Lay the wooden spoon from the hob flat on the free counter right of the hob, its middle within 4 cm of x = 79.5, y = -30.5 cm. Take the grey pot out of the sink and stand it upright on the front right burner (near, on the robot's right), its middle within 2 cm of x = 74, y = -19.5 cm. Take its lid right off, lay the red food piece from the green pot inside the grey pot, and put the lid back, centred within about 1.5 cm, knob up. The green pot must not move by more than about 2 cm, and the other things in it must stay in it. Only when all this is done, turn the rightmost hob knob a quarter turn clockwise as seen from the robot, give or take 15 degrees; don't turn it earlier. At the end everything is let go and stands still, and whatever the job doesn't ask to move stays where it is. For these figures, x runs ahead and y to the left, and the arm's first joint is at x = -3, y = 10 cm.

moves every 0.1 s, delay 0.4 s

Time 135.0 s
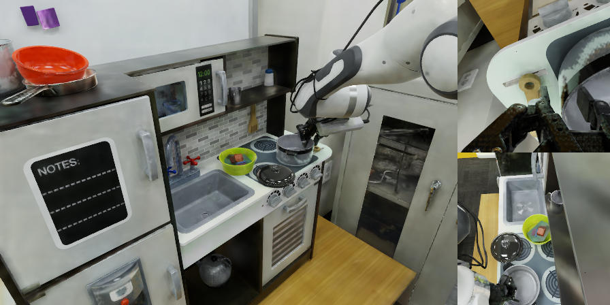C529 R563619480490592537404500472036e587517347

R433484447511499503511
R430493447512500504500
R430498449512500504500
R433499453512500503500
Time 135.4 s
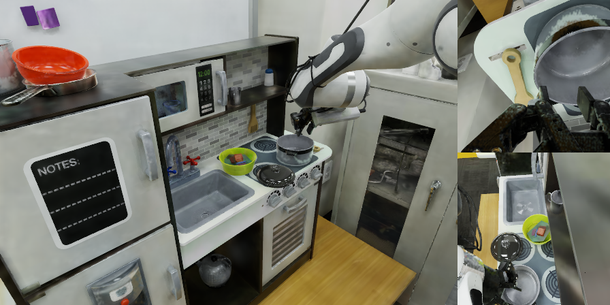C529 R552607476486589544405500470047e584509342

R439499457512500503500
R443499463512500503500
R455503471510501502500
R465506478509501502500
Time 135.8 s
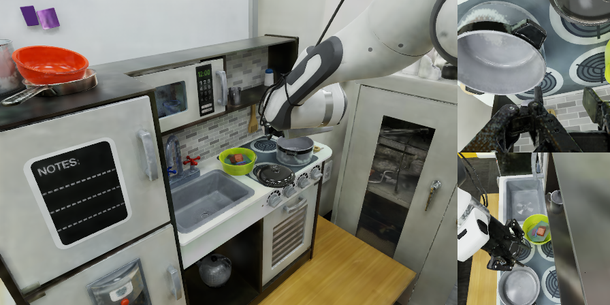C529 R526606463480581555406499467048e575506333

R480506487506502501500
R491504492504502501500
R500500497503502500500
R503497500502502501500
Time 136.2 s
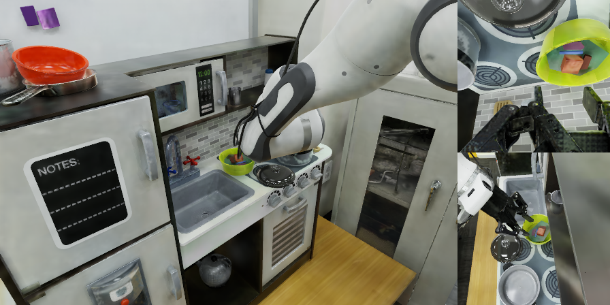C529 R507606454476574563407500464048e565508327

R504496500
R503496498
R502497498
R502498497
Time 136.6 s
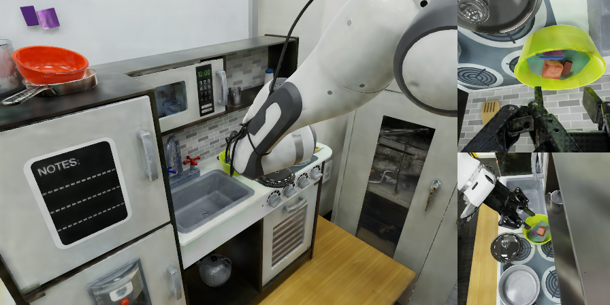C529 R504608452476571566407501464048e561510325

R502498497
R502498497
R502498497
R502498497
R502498497
R502499497
R502500496
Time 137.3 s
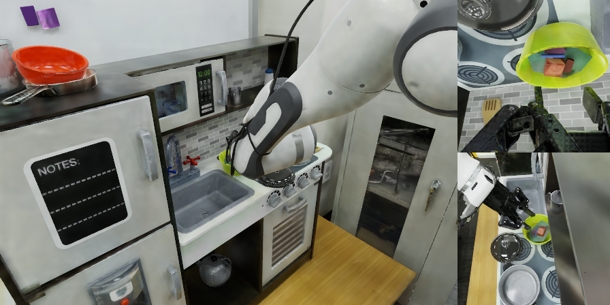C529 R504608453476571566406501465048e561510325

R502500497
R502500497
R502500498
R502500498
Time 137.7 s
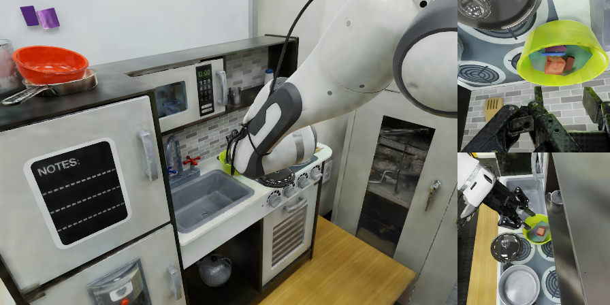C529 R505607453476571567406500466048e561510325

R502500498
R501500497
R501500497
R501500497
R501500498
R501500498
R501499498
R501499498
R500502501
R499504503
R497512509499500499500
R495519515498500499500
R492526522
R489530529497500499500
R488529529
R487526528
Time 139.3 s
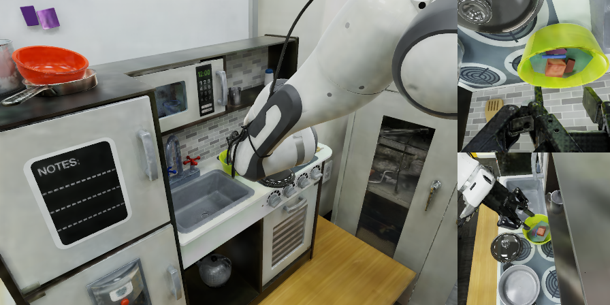C529 R505609452477571566406501466048e560512325

R489519522
R490513517
R492508512
R493504509
